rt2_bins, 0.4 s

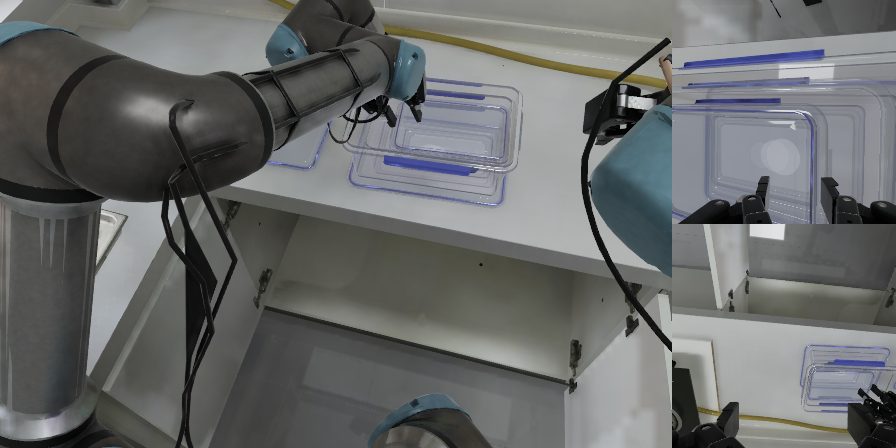R 374 -280 418, 50 -1 -87, 2 100 0, 88. L 701 -27 98, -2 -41 -91, 5 91 -41, 46. Camera -14 -72 813, 54 15 -83, 17 -98 -7

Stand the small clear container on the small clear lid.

0 128 128 128 128 128 128 0 128 127 125 128 128 128 121
